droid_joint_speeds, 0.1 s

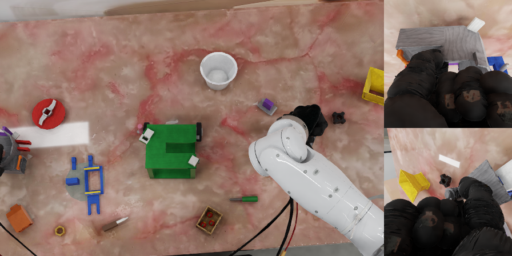R joints -65 -46 44 -103 -90 25 79, 438 -347 119, -14 -23 -96, -86 52 0, 11, tips 19 -134 193, 11 -159 193, 8 -122 129, 21 -120 123, 32 -118 111. L joints 104 -25 -78 -93 32 2 -1, 440 419 92, 19 -46 -87, 93 37 1, 1, tips 3 135 182, -3 153 184, -1 122 126, 9 123 120, 18 125 100. Camera 79 -20 1214, 34 -3 -94, -9 -100 0

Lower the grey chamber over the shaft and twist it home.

[0.43, -0.48, -0.37, 0.50, -0.41, -0.35, 0.49, 0.98, 0.000, 0.000, 0.000, 0.000, 0.000, 0.000, 0.000, 0.000, 0.000, 0.000, 0.000, 0.000, 0.000, 0.000, 0.000, 0.00, 0.00, 0.00, 0.00, 0.00, 0.00, 0.00, 1.00, 0.000, 0.000, 0.000, 0.000, 0.000, 0.000, 0.000, 0.000, 0.000, 0.000, 0.000, 0.000, 0.000, 0.000, 0.000]
